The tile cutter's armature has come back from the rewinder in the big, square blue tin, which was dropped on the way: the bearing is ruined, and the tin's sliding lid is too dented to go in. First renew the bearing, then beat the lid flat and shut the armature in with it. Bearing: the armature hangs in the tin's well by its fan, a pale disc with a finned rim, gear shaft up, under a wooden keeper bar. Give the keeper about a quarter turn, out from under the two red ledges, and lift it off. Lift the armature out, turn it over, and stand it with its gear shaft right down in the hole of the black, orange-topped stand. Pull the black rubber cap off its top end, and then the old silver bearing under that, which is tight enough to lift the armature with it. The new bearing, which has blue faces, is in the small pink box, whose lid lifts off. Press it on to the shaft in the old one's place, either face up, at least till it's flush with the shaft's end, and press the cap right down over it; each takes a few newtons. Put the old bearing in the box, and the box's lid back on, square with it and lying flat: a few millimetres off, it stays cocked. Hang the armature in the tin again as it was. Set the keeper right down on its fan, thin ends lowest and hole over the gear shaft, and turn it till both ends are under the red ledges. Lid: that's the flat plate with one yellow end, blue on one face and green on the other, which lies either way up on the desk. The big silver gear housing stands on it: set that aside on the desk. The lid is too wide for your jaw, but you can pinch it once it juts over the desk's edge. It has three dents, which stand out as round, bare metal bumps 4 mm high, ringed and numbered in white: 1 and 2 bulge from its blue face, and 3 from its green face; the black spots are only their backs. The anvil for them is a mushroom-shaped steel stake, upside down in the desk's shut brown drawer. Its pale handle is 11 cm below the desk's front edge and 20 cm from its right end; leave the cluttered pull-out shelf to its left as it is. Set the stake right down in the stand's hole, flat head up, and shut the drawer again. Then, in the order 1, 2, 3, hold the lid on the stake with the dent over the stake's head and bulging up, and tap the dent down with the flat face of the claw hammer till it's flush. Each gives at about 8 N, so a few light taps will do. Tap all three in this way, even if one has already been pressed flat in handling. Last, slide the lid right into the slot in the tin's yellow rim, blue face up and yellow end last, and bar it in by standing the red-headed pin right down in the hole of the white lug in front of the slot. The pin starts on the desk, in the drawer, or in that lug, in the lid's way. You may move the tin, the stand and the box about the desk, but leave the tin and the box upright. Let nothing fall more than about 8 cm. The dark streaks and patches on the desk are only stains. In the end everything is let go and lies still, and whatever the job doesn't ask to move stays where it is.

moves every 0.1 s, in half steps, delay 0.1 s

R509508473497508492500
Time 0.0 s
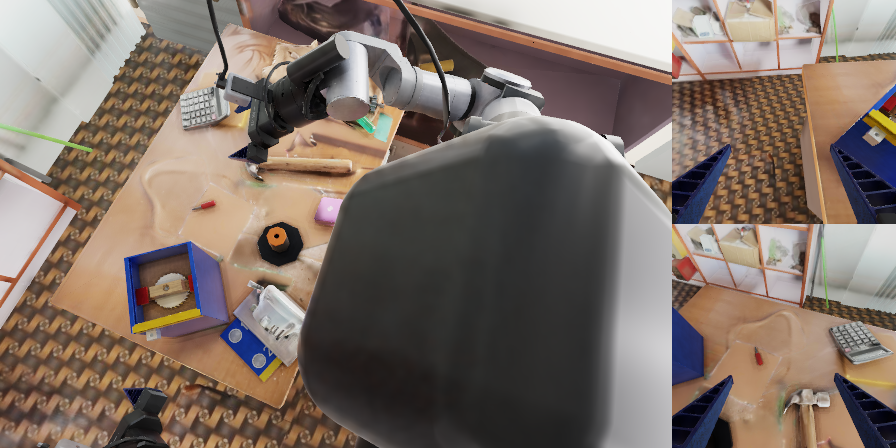C572 R448667353419558503504500600104e566639344 L407667224427558535543500590104e506663182

R521514447494518487500
R519512429494516487500
R519514429496516486500
R519514429496518486500
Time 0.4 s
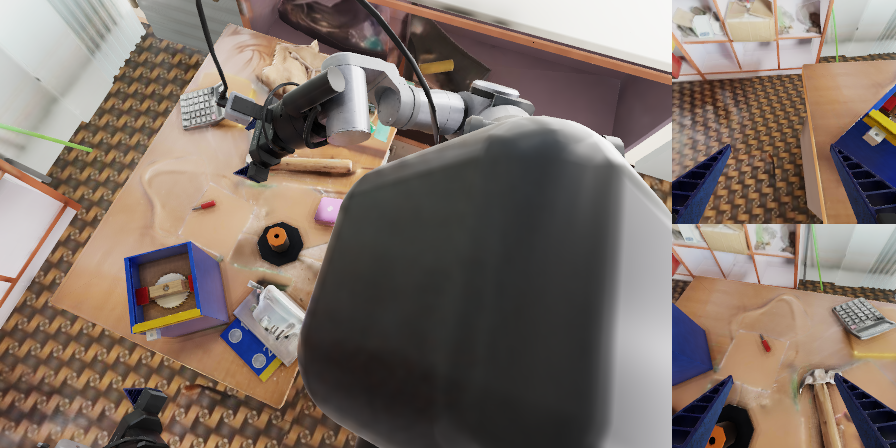C572 R453671342427567513519502598104e561644341 L407667224427558535543500590104e506663182

R518512427494516487500
R519512429493516485500
R520514431493518485500
R519514432494516487500
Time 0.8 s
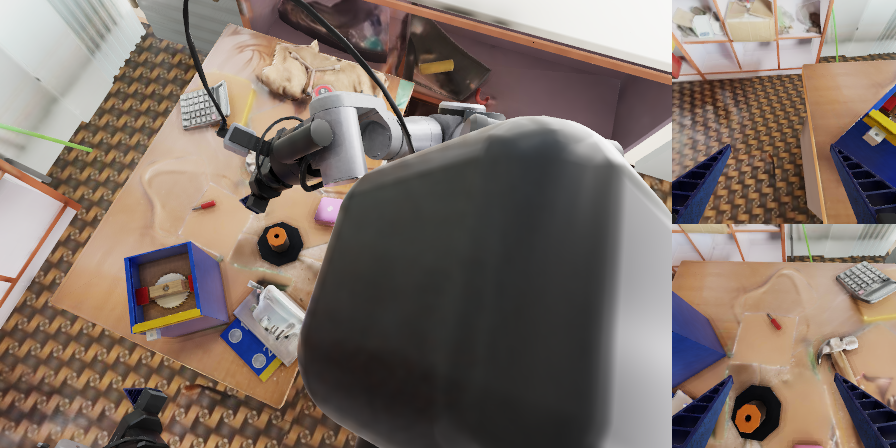C572 R458675328438576520534504594104e550648337 L407667224427558535543500590104e506663182

R520514431494516487500e437510483
R520514431493518485500e416450555
R519514432495516484500
R521516440499514484500
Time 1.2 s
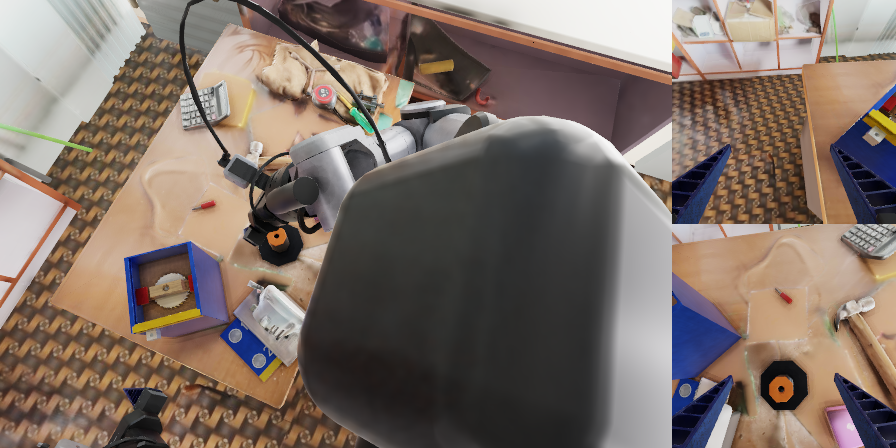C572 R462678313449583522547506588104e534642340 L407667224427558535543500590104e506663182

R523518439500516486500e362376539
R519516441500514486500e373402497
R507508462502506492500
R504508457501506494500
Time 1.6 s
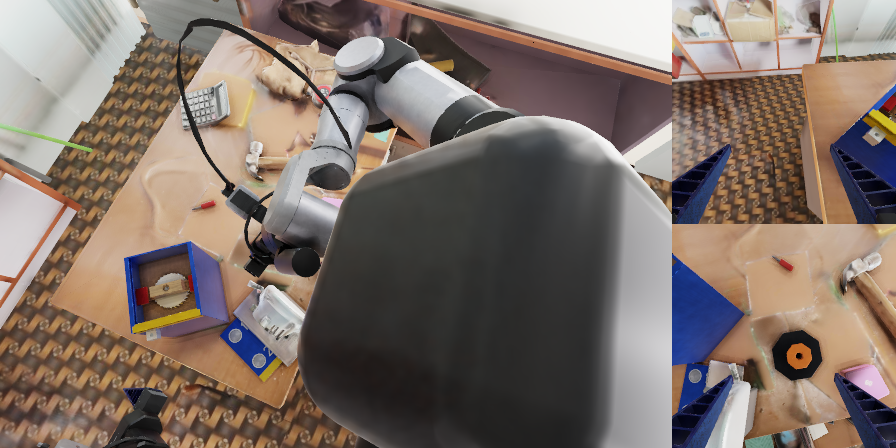C572 R466681302459588525556502583104e511623345 L407667224427558535543500590104e506663182

R513516442499512491500e426470454
R511514434499510491500e426470445
R502508458500506496500
R500510455
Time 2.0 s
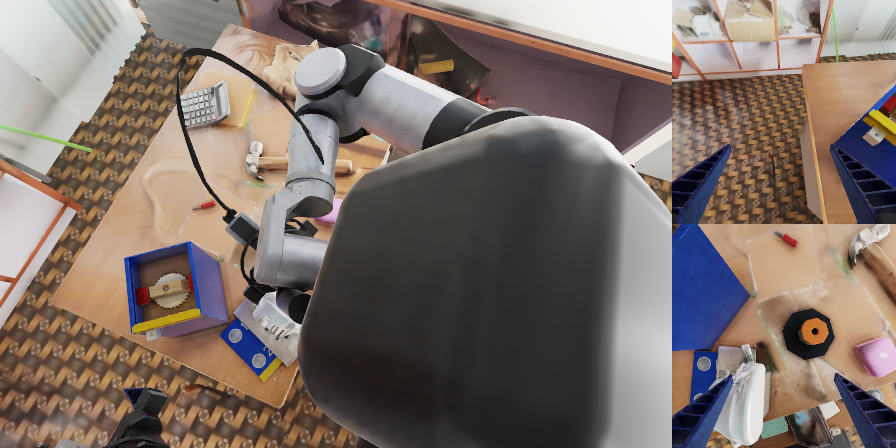C572 R469684290466590527562500578104e498619335 L407667224427558535543500590104e506663182

R503514441499506498500e455492443
R503514432e451488434
R499508456502502499500
R501508464
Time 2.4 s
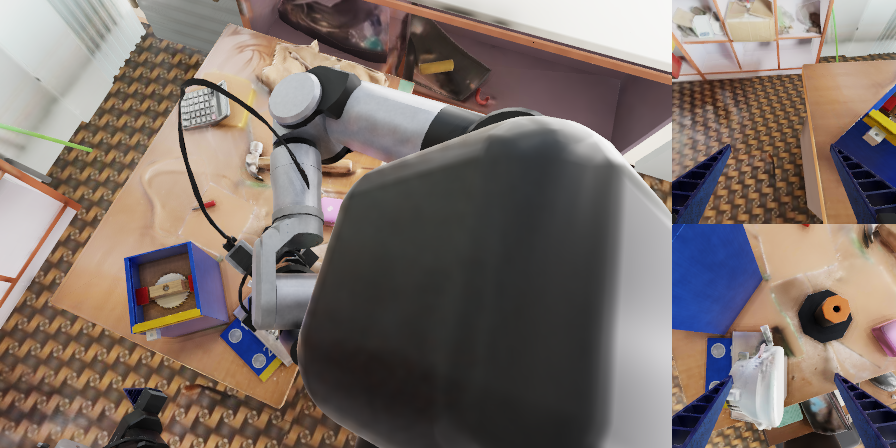C572 R469687278468591527564500577104e491618326 L407667224427558535543500590104e506663182

R499508465500504500500e475482459
R499506465e472472463
R496502474
R499504479
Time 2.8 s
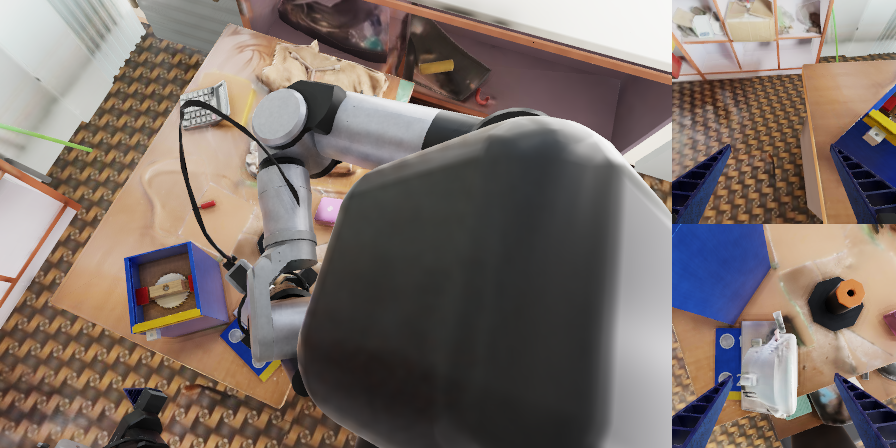C572 R469688272468591527566500575104e487615319 L407667224427558535543500590104e506663182

R499504484e483474477
R499504487e481464477
R495500489
R500502488503502501500
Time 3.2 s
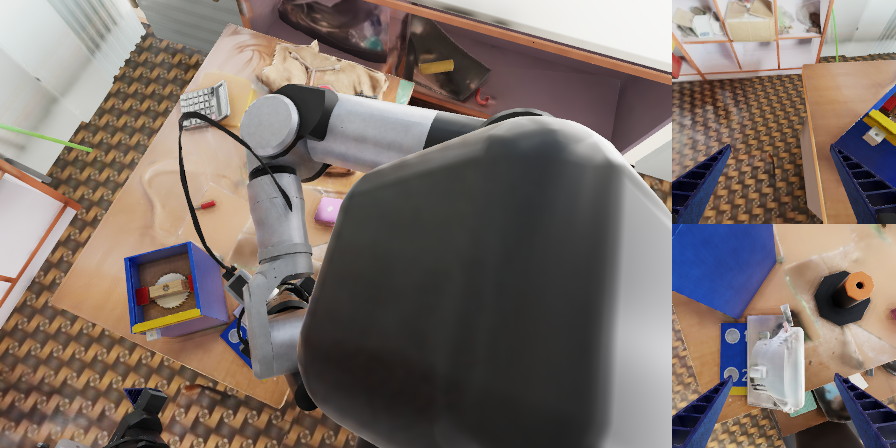C572 R469689269468591528566500575104e484611314 L407667224427558535543500590104e506663182

R501504487e485472476
R501502490e486460481
R495498496
hold
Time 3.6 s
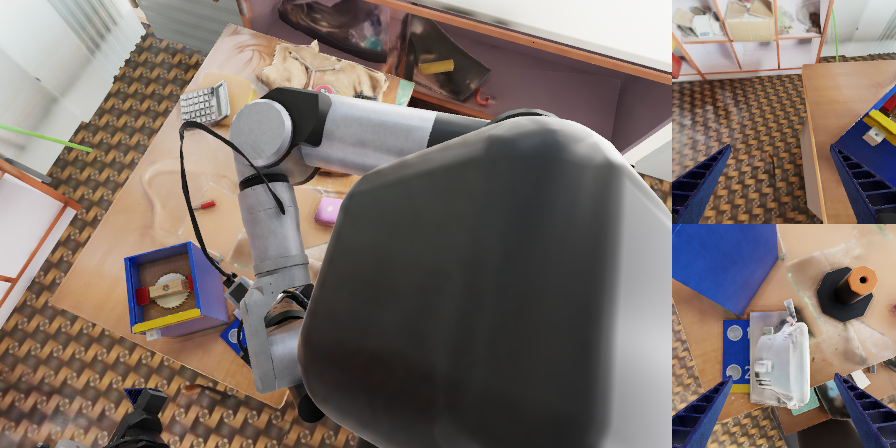C572 R469689267468590529566500575104e482608311 L407667224427558535543500590104e506663182

hold
hold
R499530498
R500560496497502499500
R504546500
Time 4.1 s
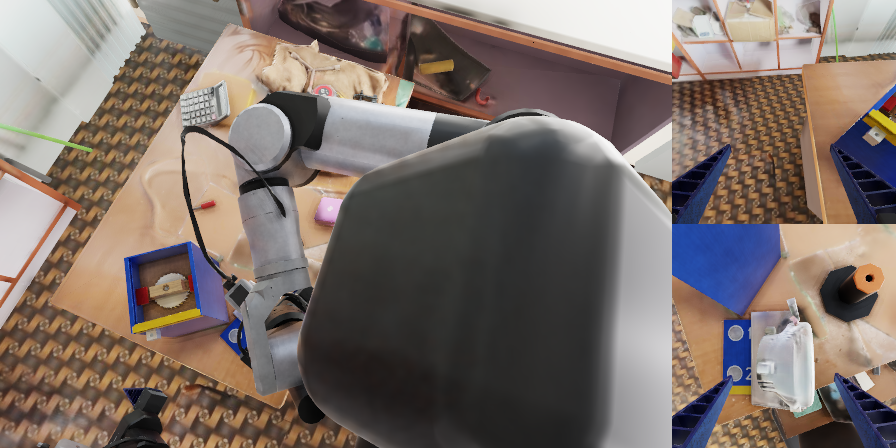C572 R469695266468591528567500575104e482609310 L407667224427558535543500590104e506663182

R503534501e497498488
R497540499e497498483
R498542504
R499536503
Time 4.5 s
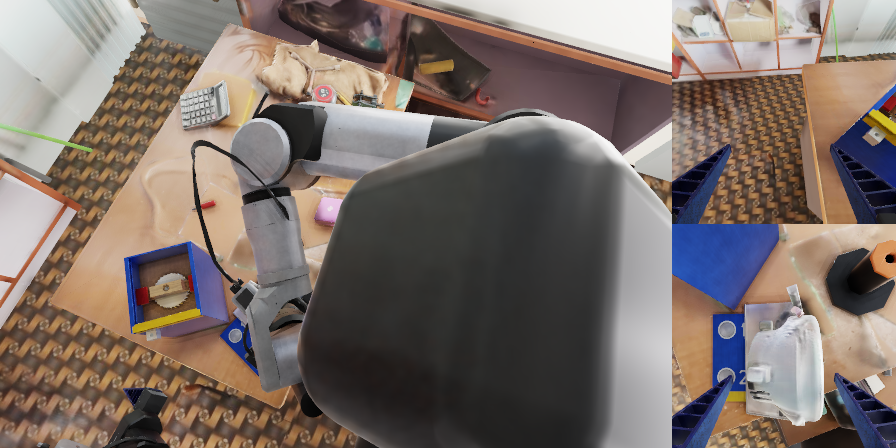C572 R469704266469591528567500574104e482612308 L407667224427558535543500590104e506663182

R503528501
R501516502
R500506500
R500500500500500500460
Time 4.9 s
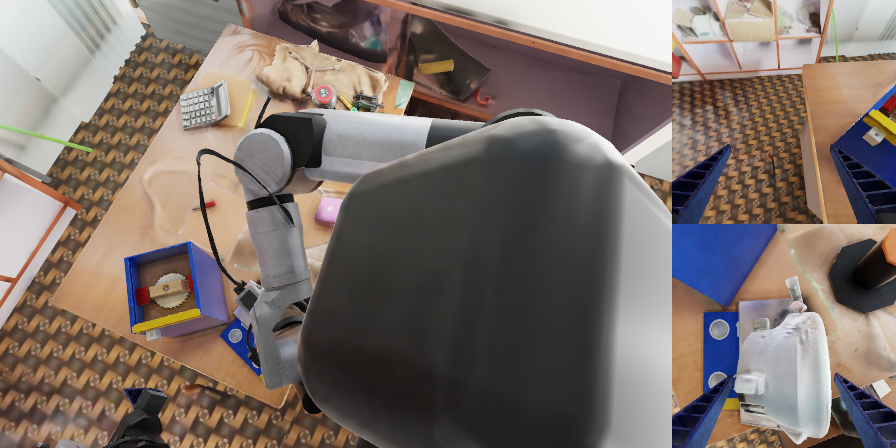C572 R469706266469591528567500574104e483614307 L407667224427558535543500590104e506663182

R500500500500500500460
R500500500500500500460
R499500498500498500460
R499500498500498500460
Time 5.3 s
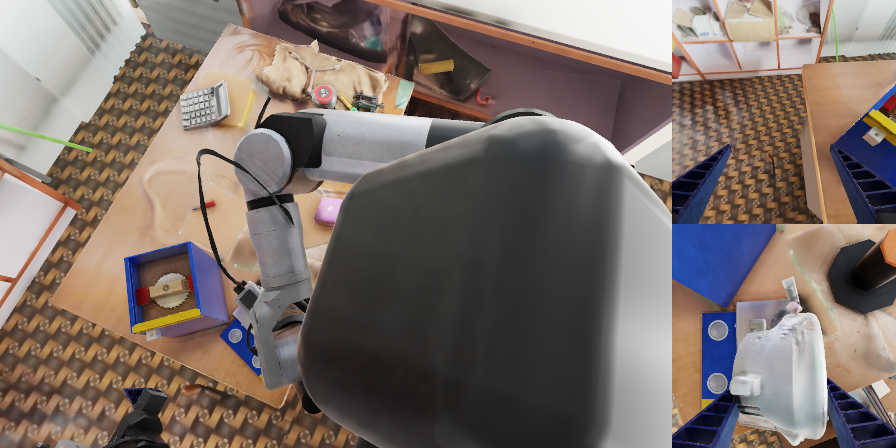C572 R469706266469591528567500574073e483614307 L407667224427558535543500590104e506663182

R501500497500500500460
R501480497
R500458500
R494464499
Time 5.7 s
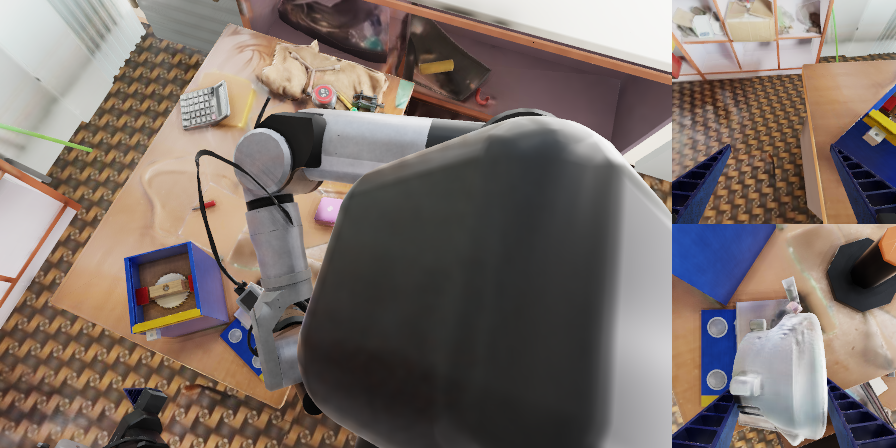C572 R471703266470591528567499574073e483613308 L407667224427558535543500590104e506663182

R491484501
R498496501
R498496501
R497496502
R497496502
R497496502
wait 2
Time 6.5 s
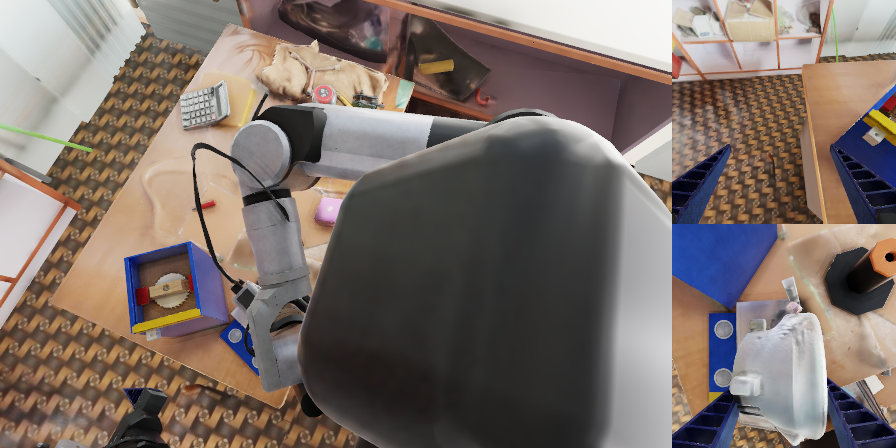C572 R470701266469591528567500574073e482609309 L407667224427558535543500590104e506663182

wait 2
R506454501
R511406503
R507400507
R506416517
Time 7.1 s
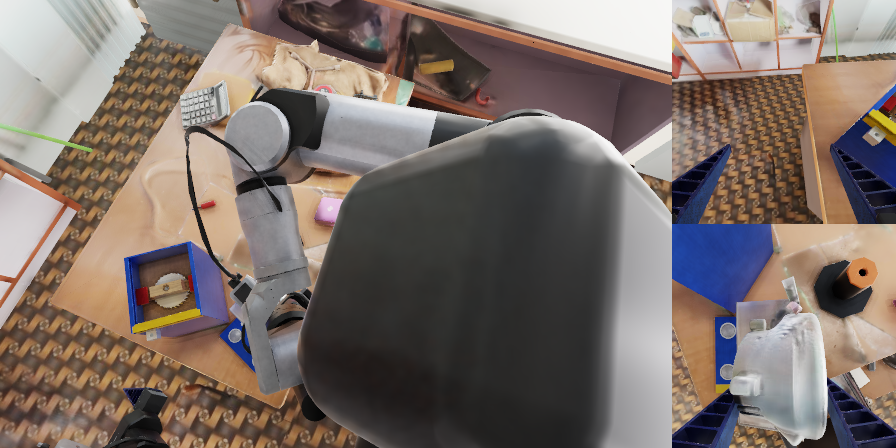C572 R471687267469591528567499574073e482603312 L407667224427558535543500590104e506663182

R504444540500496500490e506428539
R498462553498494501490e514428553
R496482569501494502490
R498498572500494500490
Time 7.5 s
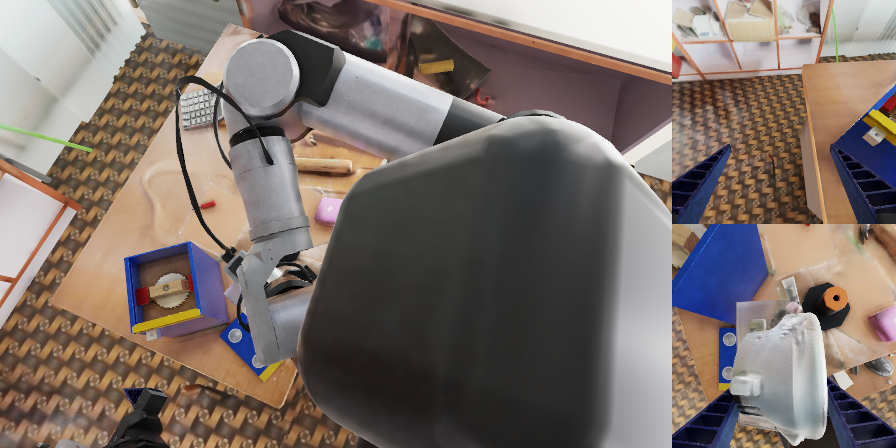C572 R471678278468591527565500576073e484592322 L407667224427558535543500590104e506663182

R500506571500494500490
R500506571
R500508571502496499490
R497508570502494499490
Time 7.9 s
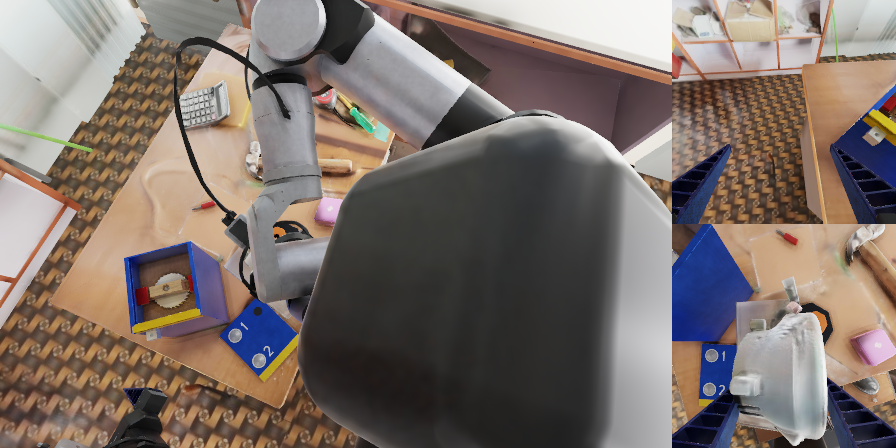C572 R470679293467591526562500579073e492588336 L407667224427558535543500590104e506663182

R500506545
R501506547499498498490
R497508559497494499490
R497508578
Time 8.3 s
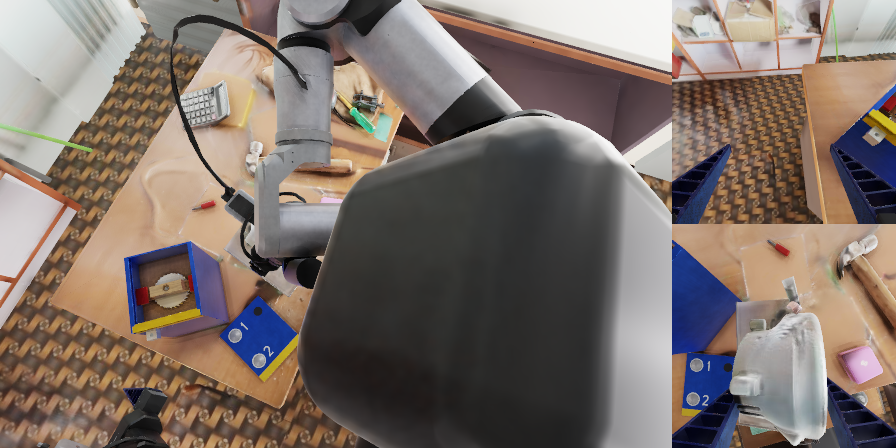C572 R469679305466591525559500581073e501586345 L407667224427558535543500590104e506663182

R500508545500498500490
R498508546e542506530
R496510557499494498490e558504539
R495510574
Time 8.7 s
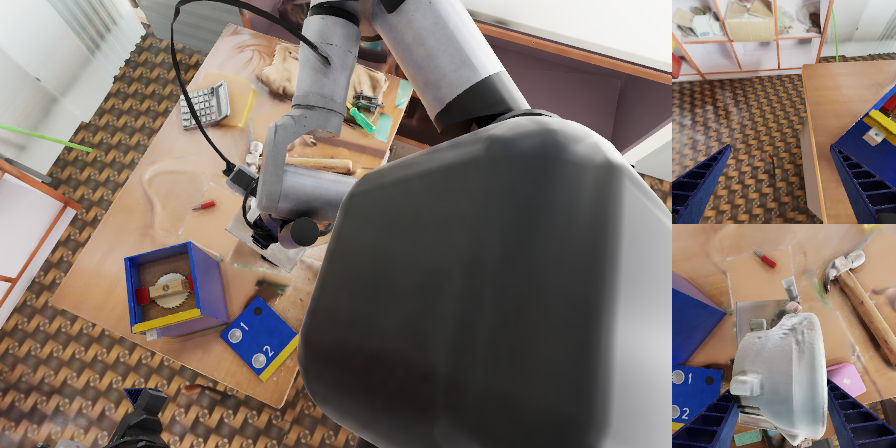C572 R469681316466591524556499583073e512585354 L407667224427558535543500590104e506663182

R494506546499498503490
R496506547
R497510559499496498490
R494512577502496499490
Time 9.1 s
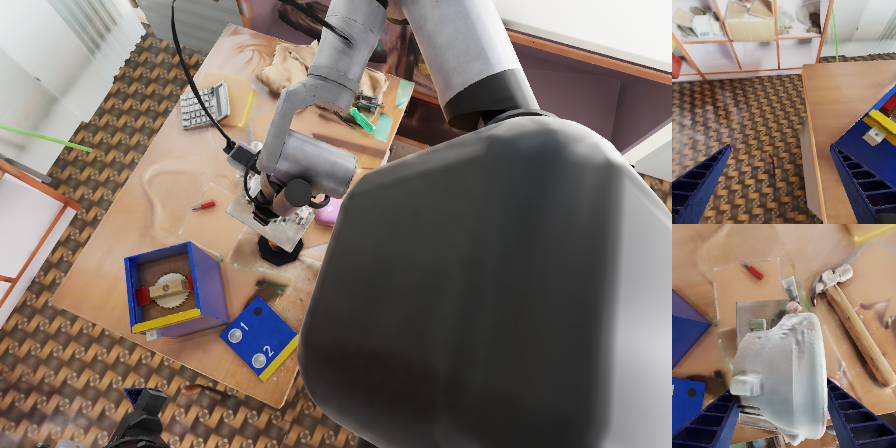C572 R468682327465591522554500584073e521584359 L407667224427558535543500590104e506663182

R496508550
R496508547
R494510558498496501490
R495512579500498500490
